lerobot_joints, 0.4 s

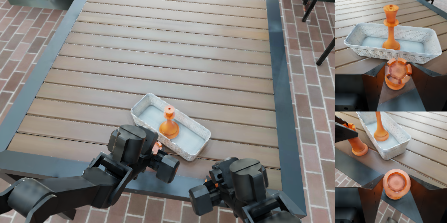R joints 26 88 26 19 0 0, 317 -100 74, 65 31 -70, 43 -90 0, 38. L joints -25 105 40 25 0 0, 389 66 76, 70 -33 -64, -43 -90 0, 37. Camera 74 7 728, 55 4 -83, 7 -100 0
{"right_j1.pos": 25.6, "right_j2.pos": 88.5, "right_j3.pos": 25.8, "right_j4.pos": 18.6, "right_j5.pos": 0.1, "right_j6.pos": 0.0, "right_grip.pos": 44, "left_j1.pos": -25.2, "left_j2.pos": 104.5, "left_j3.pos": 39.9, "left_j4.pos": 25.3, "left_j5.pos": 0.1, "left_j6.pos": 0.4, "left_grip.pos": 44}

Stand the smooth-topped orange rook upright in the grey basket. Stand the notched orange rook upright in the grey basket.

{"right_j1.pos": 25.6, "right_j2.pos": 86.5, "right_j3.pos": 26.4, "right_j4.pos": 15.9, "right_j5.pos": 0.1, "right_j6.pos": 0.0, "right_grip.pos": 30, "left_j1.pos": -25.2, "left_j2.pos": 103.0, "left_j3.pos": 40.1, "left_j4.pos": 23.4, "left_j5.pos": 0.1, "left_j6.pos": 0.4, "left_grip.pos": 30}
